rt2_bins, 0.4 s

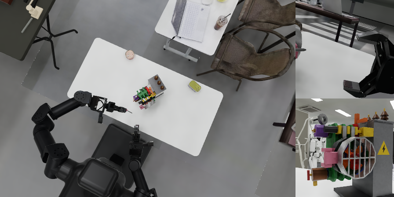R 330 -30 144, 90 43 0, 1 -1 -100, 106. L 374 92 182, 21 -93 -30, -34 21 -92, 15. Camera 423 -72 1383, 9 4 -100, 45 -89 0

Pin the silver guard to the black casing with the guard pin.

0 128 128 128 128 128 128 1 131 112 137 174 105 95 255
